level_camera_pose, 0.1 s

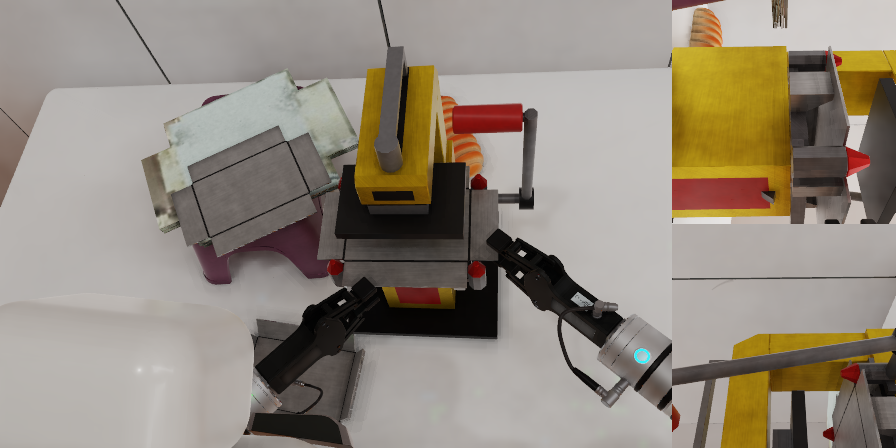R 31 673 336, -68 -1 73, 0 100 2, 27. L -115 679 301, 76 2 65, 2 -100 0, 17. Camera 859, -18 85 49, 98 21 0
R508668334432499573500600502027 L471670325576502565502400500017

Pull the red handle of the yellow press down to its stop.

R512659331436496577500600506044 L465667322579517558520402502017
